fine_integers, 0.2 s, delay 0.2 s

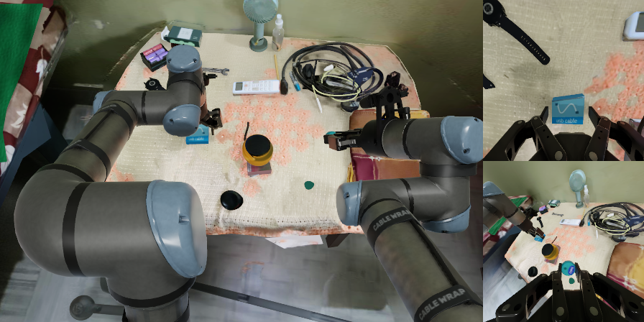R 605 -163 202, 41 52 -75, 48 -82 -31, 31. L 698 188 16, 0 0 -100, 13 -99 0, 85. Camera 149 11 948, 45 4 -89, 9 -100 0
60517,-16304,20195,-25222,-5438,-7459,3137,69813,18845,1641,-31324,-2037,74,8536

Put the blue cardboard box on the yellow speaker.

60517,-16303,20188,-25239,-5423,-7434,39,69821,18847,1043,-31325,-2033,73,8518
